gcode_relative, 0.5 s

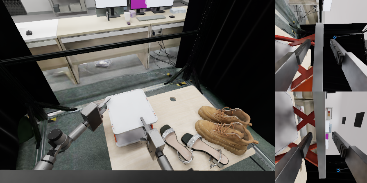R 504 -24 171, 91 41 -1, 1 0 100, 40. L 642 169 170, 84 -54 -1, 1 -1 100, 40. Base. Camera 142 2 779, 69 0 -72, 0 -100 1

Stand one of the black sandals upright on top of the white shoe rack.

T1 G91 G1 X-49.8 Y-38.2 Z-3.8 A4.0 B6.3 C-3.2 S45.7
T2 G91 G1 X-50.0 Y30.3 Z5.8 A-0.2 B-0.6 C-0.2 S40.3
